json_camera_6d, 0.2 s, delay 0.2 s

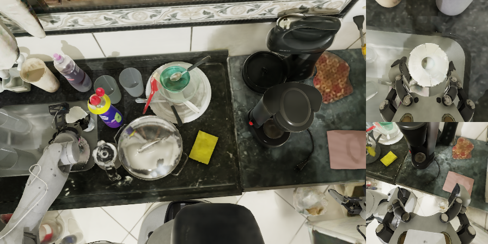R 490 176 795, -31 -61 73, 93 -35 10, 121. L -446 -17 1123, -13 -52 85, 98 -18 4, 91. Camera 1073, 0 -23 -97
{"right": {"position": [0.490, 0.176, 0.795], "rotation": [-0.196, -0.712, -0.674, 0.932, -0.350, 0.099], "gripper": 0.121}, "left": {"position": [-0.446, -0.017, 1.123], "rotation": [-0.132, -0.836, -0.533, 0.983, -0.181, 0.041], "gripper": 0.091}}

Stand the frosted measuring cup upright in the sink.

{"right": {"position": [0.490, 0.176, 0.795], "rotation": [-0.196, -0.712, -0.674, 0.932, -0.350, 0.099], "gripper": 0.121}, "left": {"position": [-0.446, -0.017, 1.123], "rotation": [-0.132, -0.836, -0.533, 0.983, -0.181, 0.040], "gripper": 0.087}}
